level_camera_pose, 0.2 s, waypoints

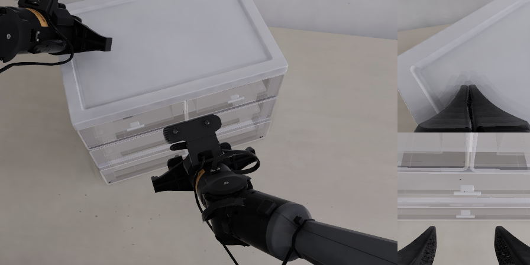R -6 596 277, -20 74 64, 95 -1 31, 52. L -193 474 446, 20 72 66, 95 0 -30, 0. Camera 717, 0 88 48, 100 0 0
R499649319480574564595499531052 L452619362520572566595500470000

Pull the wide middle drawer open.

R497651326479572566595500531052 L452621361520574564595500470000
